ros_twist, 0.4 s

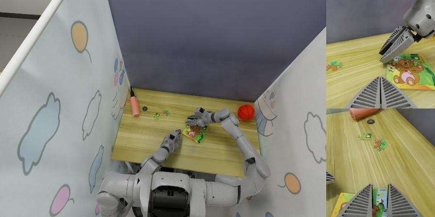R 524 -126 36, 24 57 -79, 92 -39 0, 33. L 428 -64 50, 76 -37 -54, -45 -90 0, 0. Camera -85 33 1292, 48 2 -88, 8 -100 2

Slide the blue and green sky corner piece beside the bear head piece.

right_twist: {linear: {x: -0.005, y: 0.124, z: 0.000}, angular: {x: -0.01, y: 0.00, z: -0.06}}
right_gripper: {position: 0.031}
left_twist: {linear: {x: 0.000, y: 0.000, z: 0.000}, angular: {x: 0.00, y: 0.00, z: 0.00}}
left_gripper: {position: 0.000}
